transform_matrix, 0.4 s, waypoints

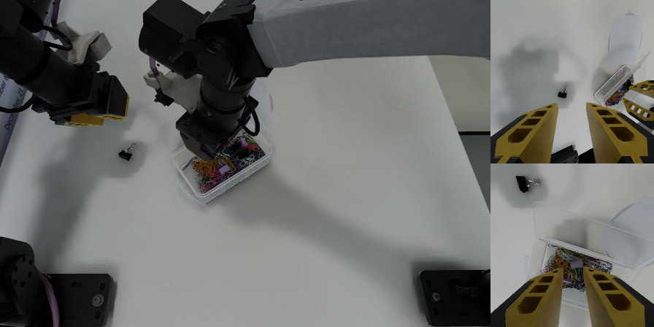R 225 80 64, 11 21 -97, 82 -57 -3, 26. L 254 234 89, 12 -34 -93, -5 -94 34, 38. Camera -60 30 513, 48 -1 -88, -1 -100 0
right matrix: 0.561 0.820 0.110 0.225 0.793 -0.571 0.210 0.080 0.235 -0.030 -0.971 0.064; gripper: 0.026
left matrix: 0.992 -0.046 0.117 0.254 -0.004 -0.941 -0.338 0.234 0.125 0.335 -0.934 0.089; gripper: 0.038

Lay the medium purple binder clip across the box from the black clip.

right matrix: 0.567 0.814 0.126 0.230 0.796 -0.581 0.169 0.075 0.211 0.004 -0.978 0.051; gripper: 0.027
left matrix: 0.992 -0.046 0.116 0.254 -0.004 -0.941 -0.338 0.234 0.125 0.335 -0.934 0.089
